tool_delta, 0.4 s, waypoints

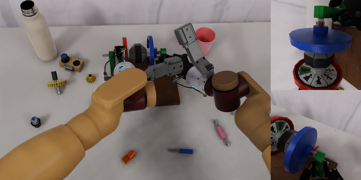R 88 713 533, -48 50 72, 83 0 55, 16. L -52 682 524, -20 56 81, 4 83 -56, 20. Camera 774, 0 86 51, 100 0 0

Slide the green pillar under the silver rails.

R500500500500500500514 L501500500500501501514
